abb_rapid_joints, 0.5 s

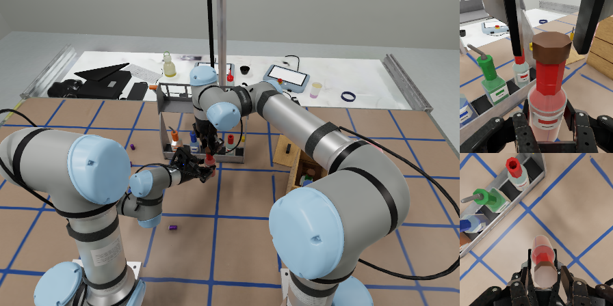R joints 119 -74 85 -102 -91 73, 467 27 250, -1 1 -100, -69 -72 0, 46. L joints -99 -112 -143 42 59 18, 463 30 161, 63 -62 -47, -70 -71 0, 46. Camera -110 -63 949, 63 1 -78, 4 -100 1
T_ROB_R: MoveAbsJ [119.1,-74.4,85.1,-101.7,-91.3,72.8], vmax, fine, tool0;
T_ROB_R: g_MoveTo 46.1;
T_ROB_L: MoveAbsJ [-99.0,-111.7,-142.6,41.8,59.5,18.2], vmax, fine, tool0;
T_ROB_L: g_MoveTo 45.9;

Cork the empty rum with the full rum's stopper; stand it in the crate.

T_ROB_R: MoveAbsJ [119.0,-74.3,85.6,-102.3,-91.3,73.3], vmax, fine, tool0;
T_ROB_R: g_MoveTo 5.9;
T_ROB_L: g_MoveTo 5.8;
